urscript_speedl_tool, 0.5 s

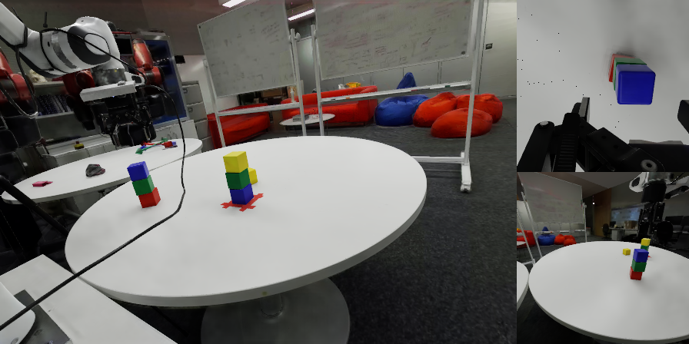R -417 102 775, -1 100 0, -98 -1 -22, 87. Camera 319, -6 32 94, 98 17 0

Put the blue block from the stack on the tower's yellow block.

speedl(in_tool([-0.005, 0.006, 0.033, 0.00, 0.00, 0.00]), a=5)
rq_move(1)
